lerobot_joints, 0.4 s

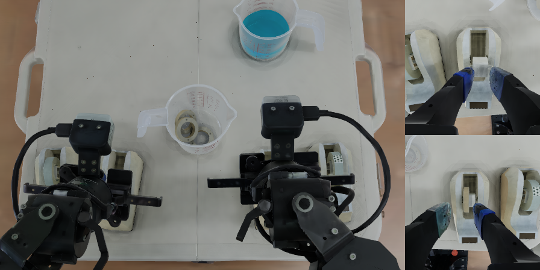R joints 15 17 -38 90 20 -34 -66, 303 -84 98, 42 1 -91, 3 -100 1, 23. L joints -12 -32 40 91 -38 29 52, 291 133 80, 43 -5 -90, -11 -99 1, 18. Camera 157 -10 733, 29 3 -96, 0 -100 -3
{"right_j1.pos": 15.5, "right_j2.pos": 16.9, "right_j3.pos": -38.3, "right_j4.pos": 90.1, "right_j5.pos": 20.2, "right_j6.pos": -34.4, "right_j7.pos": -65.8, "right_grip.pos": 24, "left_j1.pos": -12.4, "left_j2.pos": -31.5, "left_j3.pos": 39.8, "left_j4.pos": 90.9, "left_j5.pos": -38.0, "left_j6.pos": 29.1, "left_j7.pos": 52.1, "left_grip.pos": 19}

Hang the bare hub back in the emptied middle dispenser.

{"right_j1.pos": 15.3, "right_j2.pos": 16.9, "right_j3.pos": -38.2, "right_j4.pos": 90.1, "right_j5.pos": 20.3, "right_j6.pos": -34.2, "right_j7.pos": -65.8, "right_grip.pos": 24, "left_j1.pos": -13.3, "left_j2.pos": -30.4, "left_j3.pos": 39.3, "left_j4.pos": 87.5, "left_j5.pos": -38.2, "left_j6.pos": 26.8, "left_j7.pos": 51.4, "left_grip.pos": 0}
